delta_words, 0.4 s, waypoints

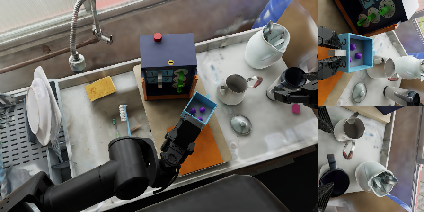R 406 670 334, -15 77 62, 92 -11 37, 95. L 106 744 214, 38 65 66, 83 7 -55, 14. Camera 874, 0 94 35, 100 0 0

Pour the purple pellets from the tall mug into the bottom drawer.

R right 79 down 44 near 29 tipnear 2 cw 11 tipleft 3 close 1 L right 49 up 15 away 6 tipnear 2 ccw 5 tipleft 2 close 14
